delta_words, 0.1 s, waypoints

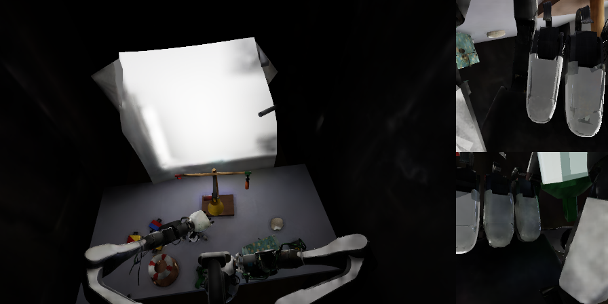R -64 1014 183, -32 39 -86, 94 0 -35, 46, tips 43 102 67, 45 31 75, 27 72 3, 40 72 -13, 54 69 -27. L -161 1146 474, 21 96 -16, 61 0 79, 33, tips 30 -93 67, 28 -33 70, 28 -67 7, 43 -64 -4, 59 -60 -15. Camera 1175, -2 76 65, 100 3 0

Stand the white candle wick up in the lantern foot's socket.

R away 1 cw 1 close 20 L down 4 tipaway 0 close 2t500501500i500499500
